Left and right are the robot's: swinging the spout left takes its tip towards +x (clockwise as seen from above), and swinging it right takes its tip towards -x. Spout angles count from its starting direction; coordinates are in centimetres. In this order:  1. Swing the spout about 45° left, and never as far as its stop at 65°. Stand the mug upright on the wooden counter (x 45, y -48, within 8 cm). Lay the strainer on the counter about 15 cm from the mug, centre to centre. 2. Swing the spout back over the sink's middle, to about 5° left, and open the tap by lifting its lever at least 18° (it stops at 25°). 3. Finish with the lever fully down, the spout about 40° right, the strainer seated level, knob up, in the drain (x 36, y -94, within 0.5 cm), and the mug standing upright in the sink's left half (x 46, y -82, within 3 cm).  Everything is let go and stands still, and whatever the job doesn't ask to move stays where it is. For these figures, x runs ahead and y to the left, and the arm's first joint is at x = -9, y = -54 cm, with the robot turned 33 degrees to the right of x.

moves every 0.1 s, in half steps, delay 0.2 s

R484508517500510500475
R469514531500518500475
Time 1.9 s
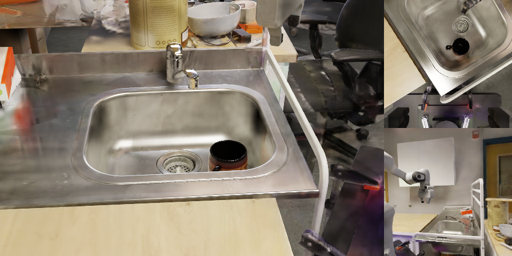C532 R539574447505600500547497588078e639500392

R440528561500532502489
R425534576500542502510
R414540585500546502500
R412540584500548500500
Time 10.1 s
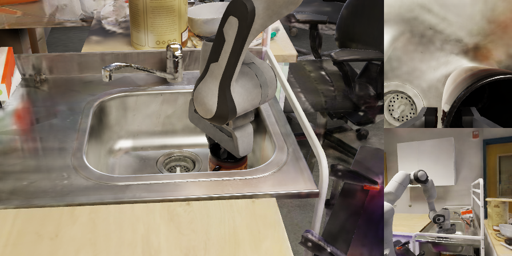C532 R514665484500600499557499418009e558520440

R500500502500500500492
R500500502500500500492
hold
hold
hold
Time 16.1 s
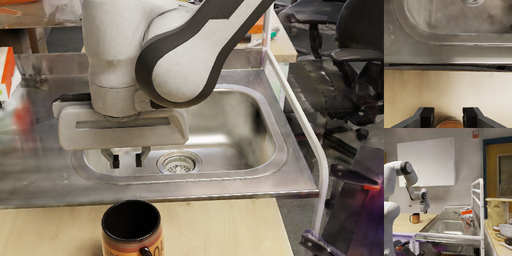C532 R475619419501600500600499509028e572502412

R521544624
R521550620
R522558616
R520564614
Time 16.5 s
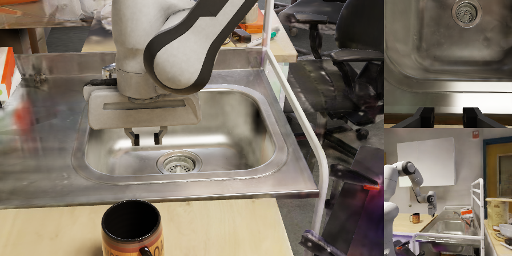C532 R479627442501600499600499509028e569505419

R518572612
R516576608
R515584604
R513586602
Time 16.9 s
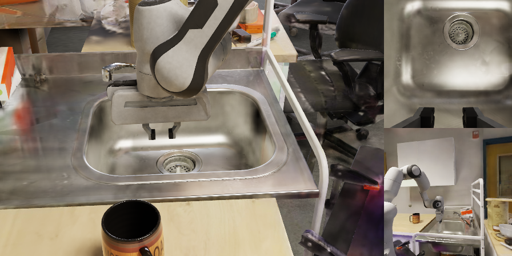C532 R484641466501600499600499509028e562512429

R513590600
R513590600
R512586589
R509584581
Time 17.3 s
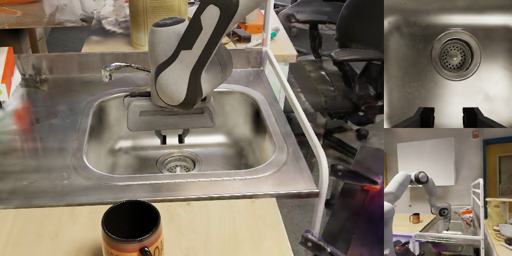C532 R489662489501600500600499509028e554527442

R502566548
R498552524
R496522502
R496504500
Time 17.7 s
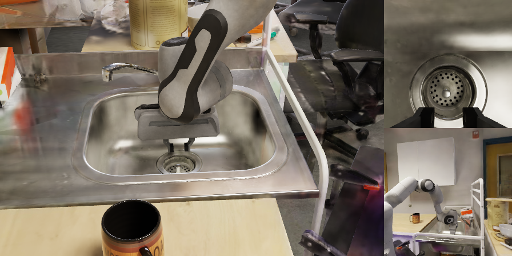C532 R490675498500600499600500509028e551537450

R498496502
hold
hold
hold
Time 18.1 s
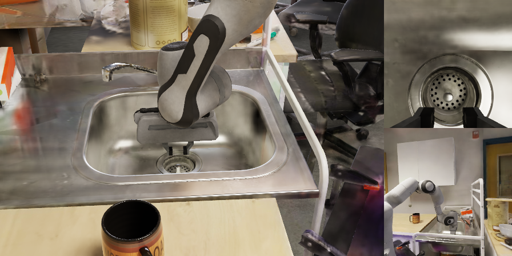C532 R490675498500600499600500509028e550539451

R500518502
R500538502
R498556502
R496556504
R496544502
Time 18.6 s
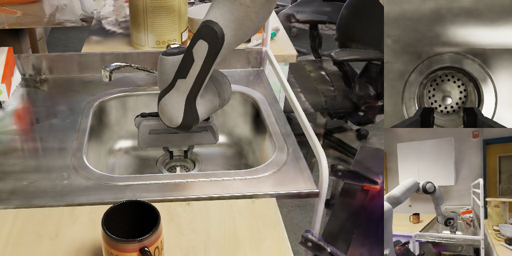C532 R490682498501600499600499509028e549543452

R496536502
R498520500500500500473
R498506502500500502473
R498496502500500502487
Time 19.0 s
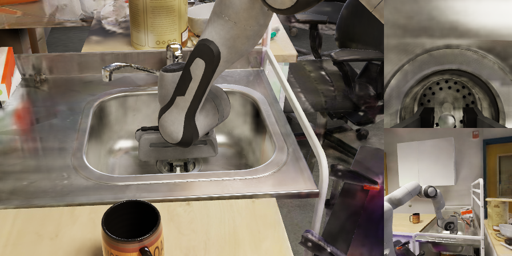C532 R490689498501600499600499509014e547549453

R500494500500500500487
R502498500500500500487
hold
hold
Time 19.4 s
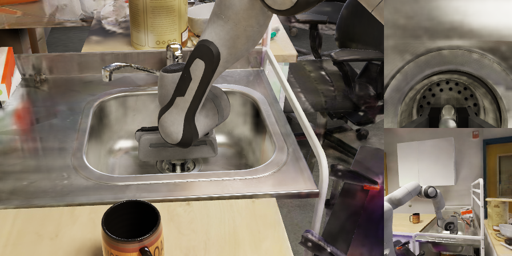C532 R490688498501600499600499509014e547548453

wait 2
R502486500
R502476502
R502454500
R502446500
R503418492
R505398486
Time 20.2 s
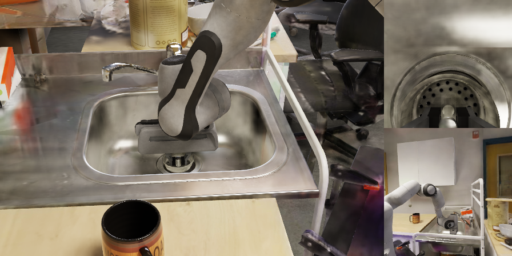C532 R490678499500600499600500509014e550539450

R510382457500504500490
R512384433500508500490
R516396409500510498490
R517400403502510498490
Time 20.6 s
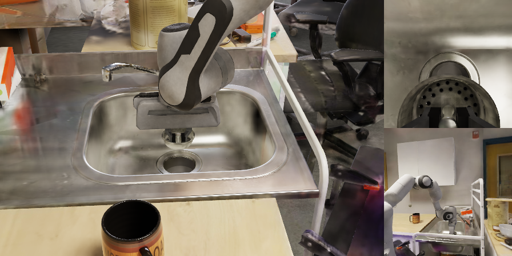C532 R491655489500600499600500506014e558522441

R519410397502510500490
R522418390500510500490
R525436382500510498490
R521446377500510498490
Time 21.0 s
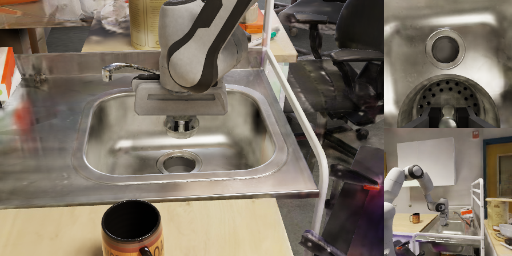C532 R494639470500600499600500499014e567508429

R522466369502508500490
R524480368502508500490
R524490366502510500490
R522494365500510500490
